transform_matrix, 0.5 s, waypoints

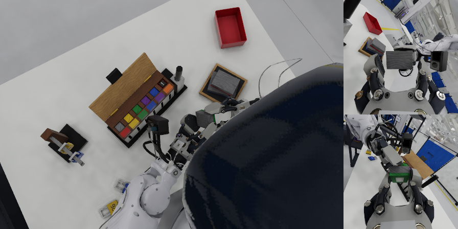R 330 -93 188, 36 93 0, 82 -32 47, 44. L 334 -82 185, 33 -94 -1, -54 -20 82, 84. Camera 260 71 1023, 16 -10 -98, -54 -84 0
right matrix: -0.440 0.824 0.357 0.330 0.164 -0.317 0.934 -0.093 0.883 0.469 0.004 0.188; gripper: 0.044
left matrix: 0.773 -0.539 0.335 0.334 0.270 -0.199 -0.942 -0.082 0.575 0.818 -0.008 0.185; gripper: 0.084

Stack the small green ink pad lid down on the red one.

right matrix: -0.440 0.824 0.356 0.330 0.162 -0.317 0.934 -0.093 0.883 0.469 0.006 0.188; gripper: 0.000
left matrix: 0.771 -0.540 0.337 0.335 0.270 -0.202 -0.941 -0.082 0.576 0.817 -0.011 0.184; gripper: 0.022
